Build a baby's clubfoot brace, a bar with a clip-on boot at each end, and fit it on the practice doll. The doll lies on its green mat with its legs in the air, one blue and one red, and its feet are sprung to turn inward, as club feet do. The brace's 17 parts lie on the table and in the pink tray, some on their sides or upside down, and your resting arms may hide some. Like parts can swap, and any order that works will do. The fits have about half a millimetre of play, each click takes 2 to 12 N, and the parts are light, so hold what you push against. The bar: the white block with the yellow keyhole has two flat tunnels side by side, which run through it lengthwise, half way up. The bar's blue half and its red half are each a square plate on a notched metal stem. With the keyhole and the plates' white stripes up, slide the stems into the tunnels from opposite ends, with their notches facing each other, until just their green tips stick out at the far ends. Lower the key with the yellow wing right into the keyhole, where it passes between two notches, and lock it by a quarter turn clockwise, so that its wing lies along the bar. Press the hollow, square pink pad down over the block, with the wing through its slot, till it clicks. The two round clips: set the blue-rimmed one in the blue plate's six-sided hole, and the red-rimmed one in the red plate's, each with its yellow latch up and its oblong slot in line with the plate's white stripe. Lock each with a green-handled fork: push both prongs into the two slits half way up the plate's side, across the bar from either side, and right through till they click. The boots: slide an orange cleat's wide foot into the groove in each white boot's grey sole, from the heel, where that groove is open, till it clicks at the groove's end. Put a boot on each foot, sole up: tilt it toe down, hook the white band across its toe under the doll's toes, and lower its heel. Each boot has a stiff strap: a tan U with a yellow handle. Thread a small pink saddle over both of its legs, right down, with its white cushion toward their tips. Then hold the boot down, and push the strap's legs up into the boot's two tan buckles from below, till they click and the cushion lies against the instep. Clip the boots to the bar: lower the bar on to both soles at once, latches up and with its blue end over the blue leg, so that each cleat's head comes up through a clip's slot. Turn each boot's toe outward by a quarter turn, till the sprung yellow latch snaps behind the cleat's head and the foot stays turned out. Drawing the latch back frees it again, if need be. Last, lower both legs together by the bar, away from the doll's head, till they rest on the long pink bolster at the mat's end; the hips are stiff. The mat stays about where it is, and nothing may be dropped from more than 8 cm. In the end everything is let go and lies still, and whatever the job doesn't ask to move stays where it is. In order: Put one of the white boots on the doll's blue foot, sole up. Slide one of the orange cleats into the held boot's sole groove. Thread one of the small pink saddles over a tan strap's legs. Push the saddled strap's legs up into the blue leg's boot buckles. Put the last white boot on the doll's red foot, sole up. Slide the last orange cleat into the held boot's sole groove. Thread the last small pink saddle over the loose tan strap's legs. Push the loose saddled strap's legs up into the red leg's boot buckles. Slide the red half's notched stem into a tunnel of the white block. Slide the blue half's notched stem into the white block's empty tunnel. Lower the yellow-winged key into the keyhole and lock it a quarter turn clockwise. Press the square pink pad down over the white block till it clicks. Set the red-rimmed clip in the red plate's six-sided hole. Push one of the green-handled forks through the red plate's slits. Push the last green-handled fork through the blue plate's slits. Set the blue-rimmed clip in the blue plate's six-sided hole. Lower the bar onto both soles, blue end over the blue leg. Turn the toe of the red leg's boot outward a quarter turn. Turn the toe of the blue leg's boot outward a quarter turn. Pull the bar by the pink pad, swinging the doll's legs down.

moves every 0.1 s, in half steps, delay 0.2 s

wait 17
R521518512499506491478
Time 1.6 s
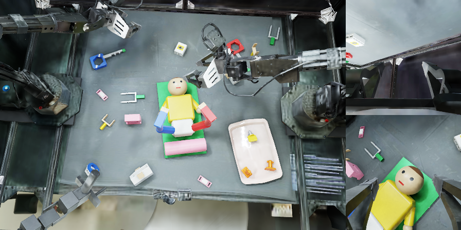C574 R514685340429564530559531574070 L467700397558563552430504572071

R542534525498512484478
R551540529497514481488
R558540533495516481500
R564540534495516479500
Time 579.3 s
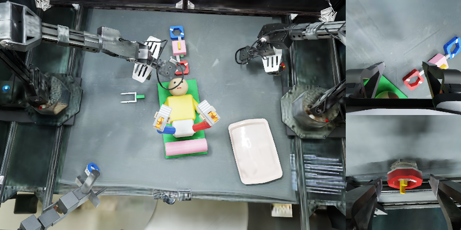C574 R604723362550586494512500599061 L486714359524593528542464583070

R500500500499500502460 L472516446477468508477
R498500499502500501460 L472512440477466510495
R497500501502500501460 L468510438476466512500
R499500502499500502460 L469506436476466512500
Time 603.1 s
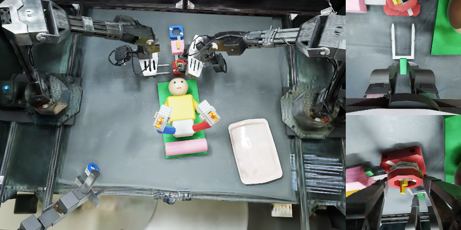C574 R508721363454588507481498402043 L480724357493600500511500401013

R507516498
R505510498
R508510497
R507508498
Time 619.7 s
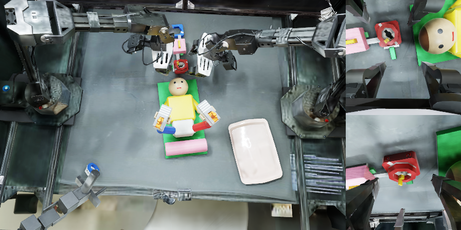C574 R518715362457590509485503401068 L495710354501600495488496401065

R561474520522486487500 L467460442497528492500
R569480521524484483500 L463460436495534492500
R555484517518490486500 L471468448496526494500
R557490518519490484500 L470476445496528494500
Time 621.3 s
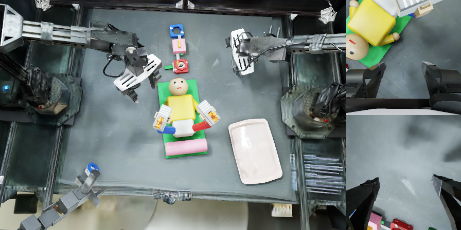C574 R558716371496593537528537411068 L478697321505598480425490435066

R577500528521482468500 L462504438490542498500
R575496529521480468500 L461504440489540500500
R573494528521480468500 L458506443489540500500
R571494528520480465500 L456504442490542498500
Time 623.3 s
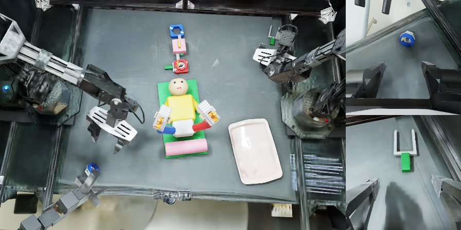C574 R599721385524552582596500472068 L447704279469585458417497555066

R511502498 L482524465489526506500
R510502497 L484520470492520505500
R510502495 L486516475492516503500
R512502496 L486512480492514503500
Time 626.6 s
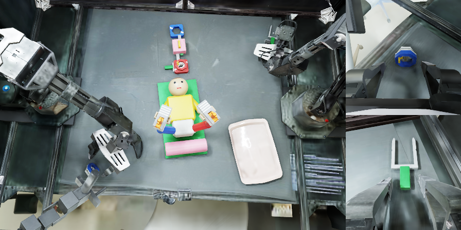C574 R602724393525551583596499472033 L438720265451577460438502579066

R504500506 L481512493
L478514491
L481510495
L484506496
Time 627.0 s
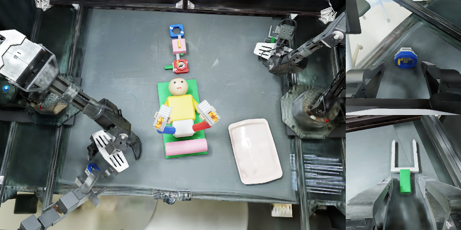C574 R603725395524550583596499472033 L437722264451577460438502579066

L486502499
L487502499
L487502499
L487502499
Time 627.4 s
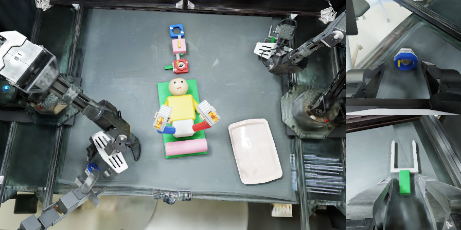C574 R603725395525550583596499472033 L436722263451577460438502579066

L487502499
L487500499
L489500500
L491500501
L496500500
L496500499
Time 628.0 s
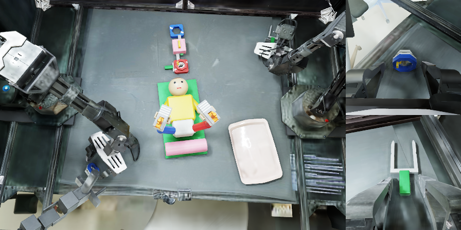C574 R603725395525550583596499472033 L435723263450577460439501579066

L496500499
L496500500
L496500500
L496500500
L496500499
L496500500
L496500500
L498498499
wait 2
R498502499499500502467 L496498499500502500460
R500502500500500500467 L498498499500502500460
R501504498500500500481 L498498499500502500460
R500502500500500500487 L501498498500500500460
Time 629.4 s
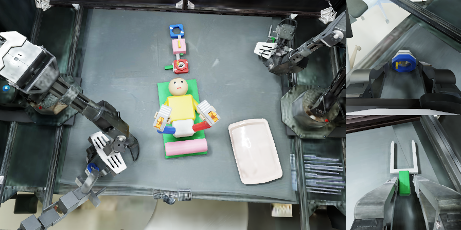C574 R603725395525550583596499472016 L435723263450577460439501579048

R499502497500500500487 L503498499500500500460
R499502497500500500487 L501498498500502500460
hold
hold
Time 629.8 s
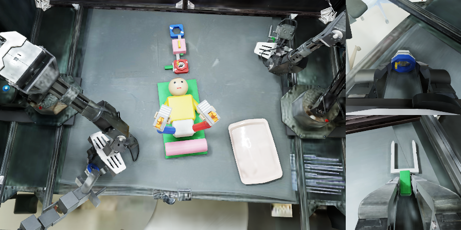C574 R603725395525550583596500471013 L434723263449577461439501579043

R498472499 L515472506
R498446499 L525446514
R478438506494494504490 L536434533495498492490
R460450510488486508490 L543432549491494486490
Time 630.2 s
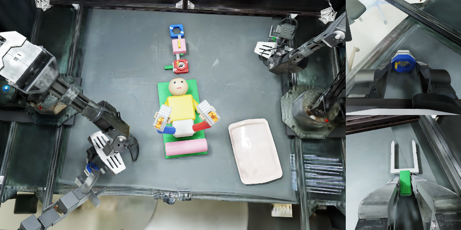C574 R603723395526550583596498471013 L434721264448576462441500581043

R456464513487486510490 L538446547492492486490
R450472517489482511490 L529460557489494483490
R443478521489478511490 L521470568487494478490
R440480522490478509490 L521474573485492477490
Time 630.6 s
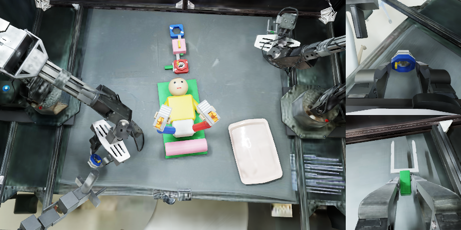C574 R597715396518556581598499479013 L440711271454578457439507579043

R437480523490476509490 L518478576489490474490
R434480519491472507490 L514478579489490472490
R441482518493474506490 L510482568491492475490
R443482519493474506490 L515488570493492474490
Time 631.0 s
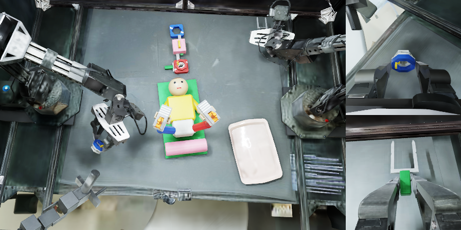C574 R587713399504563578600501494013 L443706283467579449439523576043

R441482518492470503490 L518490574495494470490
R447482516494474504490 L519492566496494473490
R451484515496476505490 L526492566499492474490
R449486515496474505490 L531494568499494474490
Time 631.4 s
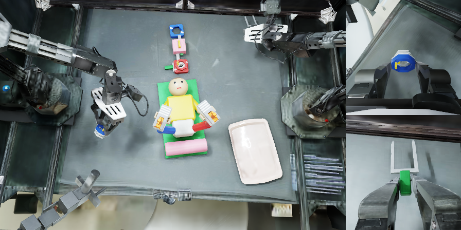C574 R578713400491568573599501511013 L446704295482581444442537573043

R452488513495472502490 L535494570502494473490
R452490513496472500490 L538496573503494475490
R452490513497474503490 L544496575505496476490
R451492511497474503490 L549494579506496474490
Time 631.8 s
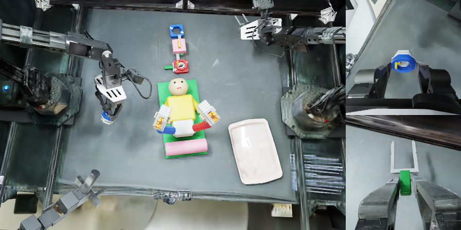C574 R571711402479570568596503527013 L451703306496583444447546571043

R469494509499482502490 L538496556505496483490
R469490509499480502490 L534494556504496484490
R462490509499476502490 L537494566507498481490
R455488510499472504490 L543494583509496478490
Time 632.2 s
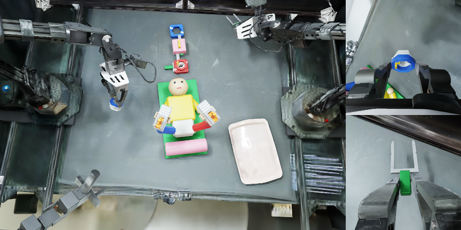C574 R564712402470572563592503540013 L457702317507584446452550572043

R469488509499482504490 L532496560506496485490
R469486509500482504490 L531494559508498486490
R464484510502478505490 L533492569509502482490
R460482510502474505490 L538492584511500478490
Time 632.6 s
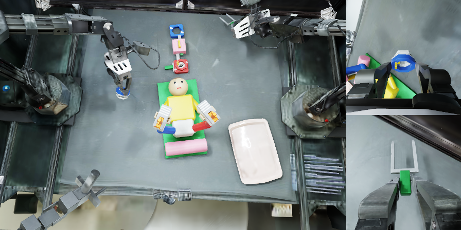C574 R559711403462572558586504552013 L462702327515585449456552573043

R471486508502482505490 L527494562508498486490
R470482510502480505490 L530494561510500485490
R466480510504476506490 L537492570514506482490
R461478511504472506490 L542492585515506478490
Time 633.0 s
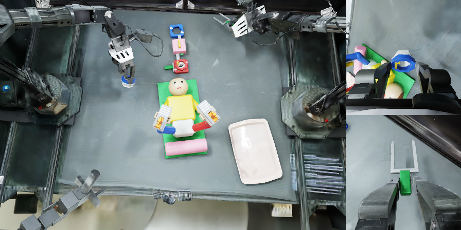C574 R554711403454572552579505562013 L466701337522585453462552576043

R473480509504482506490 L531492564510502485490
R471480508504480506490 L537492559512506485490
R467480507506476507490 L545492565515512482490
R464478510505474508490 L549492573516514481490
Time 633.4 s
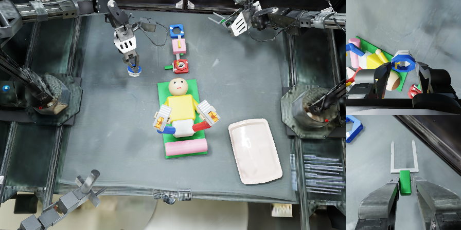C574 R550709403447571546569505572013 L471700348528586457470551581043

R464476510507472509490 L551494578518514481490
R463478507507470509490 L557494580519516479490
R467478508507474509490 L553494568518514481490
R467482508506474511490 L552494570518514481490
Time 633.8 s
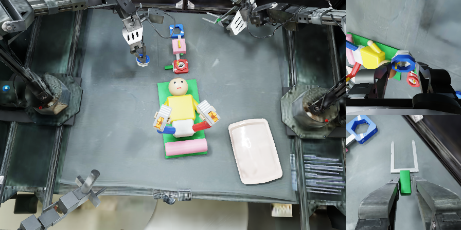C574 R545708404438568539556504583013 L478700358532586461484545588043

R466482506506470511490 L555494573520516482490
R471482508506474511490 L548492568517514483490
R472488506506474511490 L548494570519516484490
R473494504506470511490 L550496575520518482490
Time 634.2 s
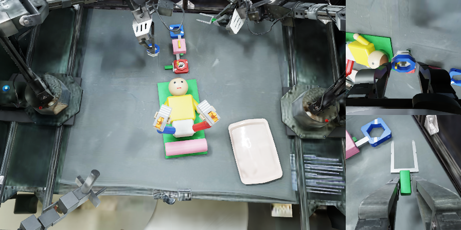C574 R540708403430565529541503591013 L487701368536587466498538593043

R475496503505474510490 L546494569519514484490
R477504504506474513490 L545496571520514482490
R476512501505470515490 L547498576522518481490
R480510501503474514490 L541496565519516484490
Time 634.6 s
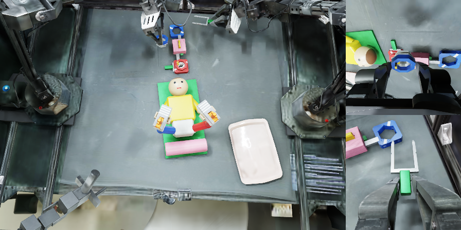C574 R537710403424562519526502597013 L494702378539587469512528595043

R482508502502474516490 L539502571521516485490
R482510502504472517490 L541506572521518485490
R485508500504476517490 L535504565520514486490
R490496503504488512490 L529506558517512489490
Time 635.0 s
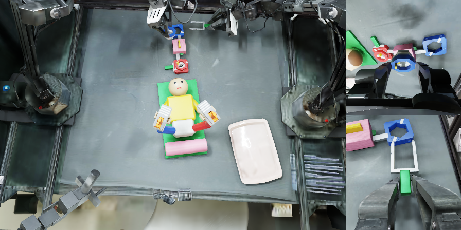C574 R534715402418557506508502600013 L501705388542587473526517595043

R492486505503496508490 L526504553515512489490
R493480508502498505490 L522504547514512491490
R493480506502498505490 L517500543513508490490
R495480507502500505490 L515496538512506492490
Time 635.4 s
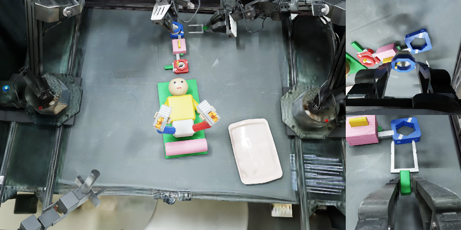C574 R534718402416554500501502600013 L505709395543587476536508593043

R495480507502500505490 L512488530509502493490
R495480507502500505490 L509490525507500494490
R495482507502500505490 L509492521507500494490
R495482507 L509496521507500494490
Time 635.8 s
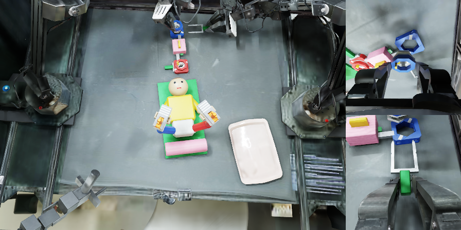C574 R533718402416554499500502600013 L507712399544587477541503591043

R495482507 L506496522505500493490
R495482507 L506496522505500493490
R493480506502500505490 L507490520505498493490
R495480507502500505490 L508484518505498493490
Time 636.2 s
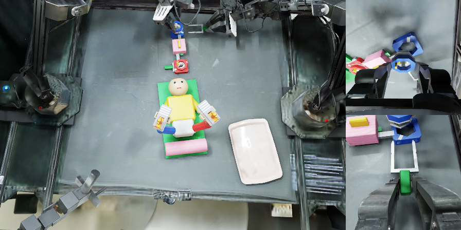C574 R533718402416554499500502600013 L507715399544587477542502591043

R495480507502500505490 L507482516504498495490
R494480504502500505490 L504480517504498495490
R493480506502500505490 L504478517504496495490
R493480506502500505490 L505478515504498495490
R494480504502500505490 L505480515504498495490
R493480506502500505490 L506480513502498494490
R495480507502500505490 L506478513504498495490
R495480507502500505490 L505478515504496495490
R494480504502500505490 L506478517505496493490
R494480504502500505490 L506480513502498494490
R495480507502500505490 L505478515502498494490
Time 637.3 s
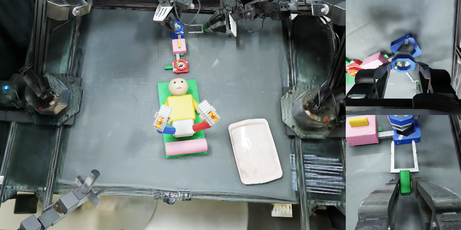C574 R533718402416554499500502600013 L508716400544587478543501590043

R495480507502500505490 L504478512504498495490
R495480507502500505490 L504480517504496495490
R494482504502500505490 L505476515505498493490
R495480507502500505490 L503478514504498495490
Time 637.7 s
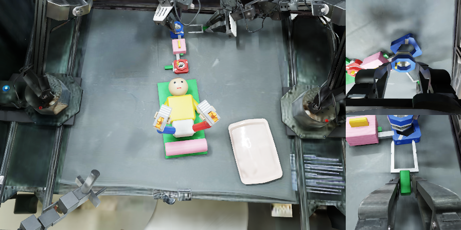C574 R533718402416554499500502600013 L508716400544587478543502590043

R493480506502500505490 L504478512504498495490
R496482505 L502480516505496493490
R495482507 L501482520505494491490
R496482505 L500484522504492489490
R495480507502500505490 L496484522504492489490
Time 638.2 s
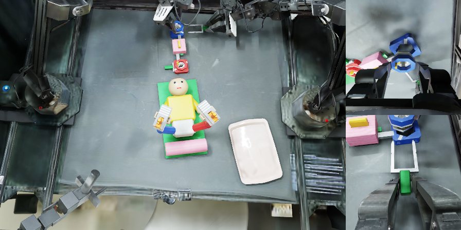C574 R533718402416554499501502600013 L508716400545587479542501591043

R494482504502500505490 L497480518505494491490
R494482504502500505490 L500474515505496493490
R495480507 L502470511505498493490
R496482505 L502470511505498493490
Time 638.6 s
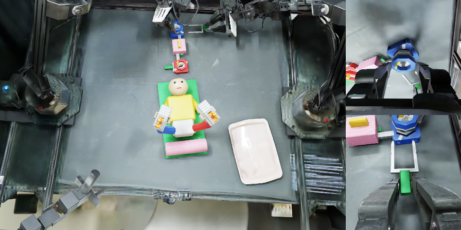C574 R533718402416554499501502600013 L507718402547586480540499592043

R494482504 L502470511505498493490
R495480507502500505490 L502468511505498493490
R496482505 L502468511505498493490
R494482504 L504468512505498493490
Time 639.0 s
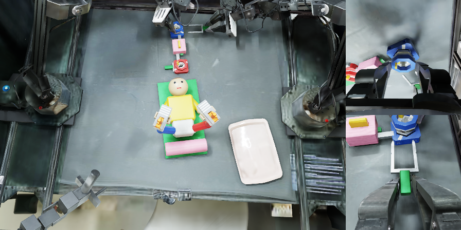C574 R533718402416554499501502600013 L507719402547586480540499591043

R496480505 L501468513505496493490
R496482505 L503466514505496493490
R494480504502498505490 L502466511505498493490
R495480507504500506490 L504466512505498493490
R496482505 L504466512505498493490
R496482505 L503470514504498495490
R498484506 L504472512504498495490
R498482506 L504474512504498495490
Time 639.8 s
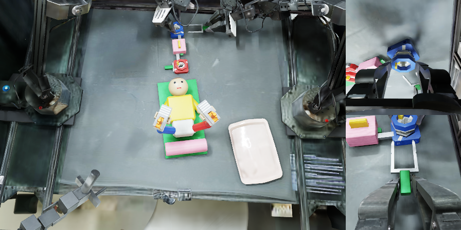C574 R533718402415553500501502600013 L507719402547586480540499591043

R496482505 L506478513505498493490
R496484505 L505480515505498493490
R499484504 L506484513504498495490
R497482503 L504488512
R496482505 L504492512
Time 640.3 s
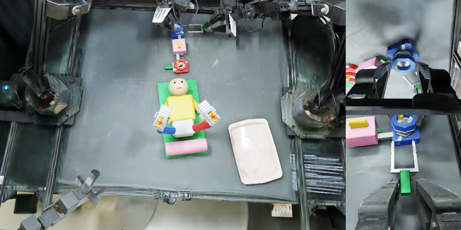C574 R533718402415553500501502600013 L507719402548586480541498591043

R496482505 L503496510
R497482503 L505496510
R496482505 L502494511
R496484505 L503494510
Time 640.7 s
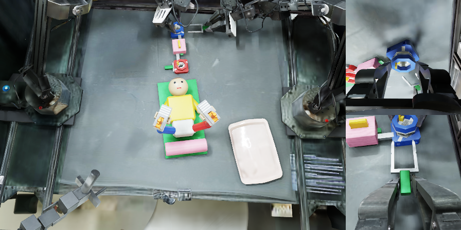C574 R533718402415553500501502600013 L508719402548586481541498591043

R496482505 L502490507
R499482504 L501488509
R499484504 L502488507
R496482505 L502488507
R497482503 L502488507
R498484506 L502488507
R497482503 L502488507
R499482504 L502488507
R499484504 L502488507
R496482505 L502488507
R497484503 L501488509
R499484504 L502488507
R497484503 L502488507
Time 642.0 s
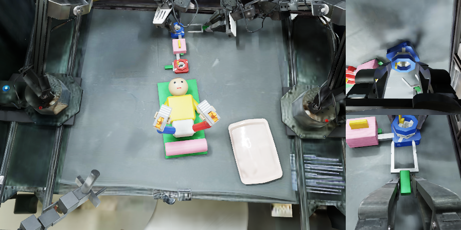C574 R533718402415553500501502600013 L508720402548586481541498591043

R498484506 L502488507
R498484506 L504488512503498499490
R497484503 L505486515504500500490
R497484503 L507490516
R497484503 L509494516504500501490
R499486504 L506496511
R497484503 L508492507
R496482505 L506488507
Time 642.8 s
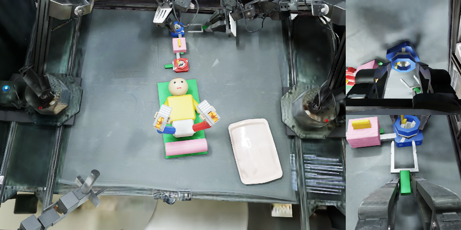C574 R533718402415553500501502600013 L508721403547587481542497591043

R497484503 L506490507
R498484506 L505490508
R498484506 L506490507
R499484504 L506488507
R497484503 L506490507
R497486503 L507492505
R497484503 L505492504
R498484506 L505492504
